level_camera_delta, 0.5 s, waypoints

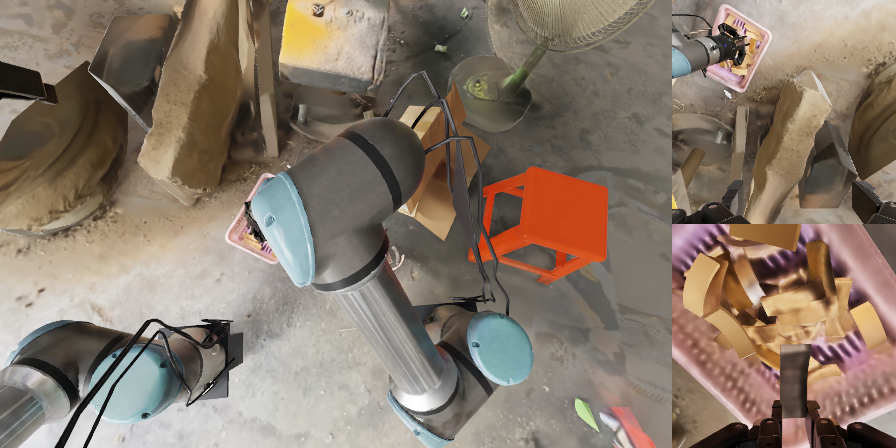R -233 926 264, -38 92 -3, 40 14 -91, 22. L -391 327 263, -3 87 50, -100 2 -8, 88. Camera 566, 4 96 29, 100 -4 0

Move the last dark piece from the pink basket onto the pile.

R676506532487554474478
